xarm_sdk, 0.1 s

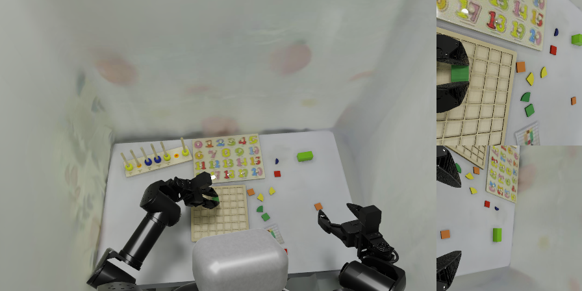R 379 -335 245, 79 22 -57, 26 -97 -2, 92. L 465 58 45, 15 -63 -76, -97 -23 0, 23. Camera 3 19 1287, 50 3 -87, 3 -100 -1
right.set_servo_cartesian([379.1, -335.0, 244.6, -178.2, -55.3, 13.6])
right.set_gripper_position(850)
left.set_servo_cartesian([465.4, 58.4, 45.2, -179.7, -40.2, -77.0])
left.set_gripper_position(215)

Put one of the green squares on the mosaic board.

left.set_servo_cartesian([460.8, 19.6, 33.4, -179.7, -40.2, -84.4])
left.set_gripper_position(115)
